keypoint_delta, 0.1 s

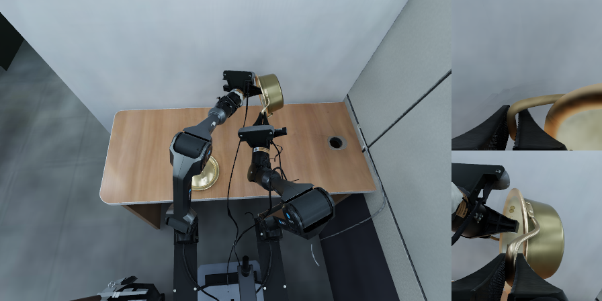R 126 699 506, 12 -4 99, 93 -36 -12, 11. L 94 737 700, 44 35 83, 89 -28 -35, 11. Camera 931, -1 88 47, 100 1 0

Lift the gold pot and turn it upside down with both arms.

R504485500510479498483476500 L508500503510447503537453496
